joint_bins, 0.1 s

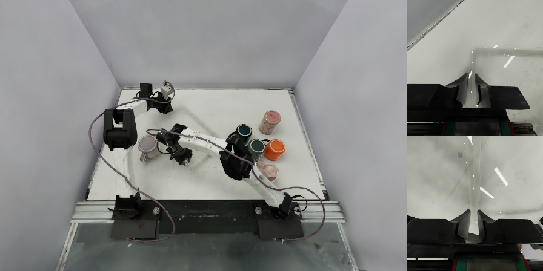R joints 61 143 127 -69 5 18, 229 107 35, 11 4 -99, 68 -73 5, 16. L joints -1 135 99 -12 36 30, 564 210 43, 53 -60 -60, -73 -68 4, 16. Camera -112 12 858, 51 0 -86, 0 -100 0

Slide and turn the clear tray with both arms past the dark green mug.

123 123 119 133 126 112 0 129 125 120 136 120 120 0
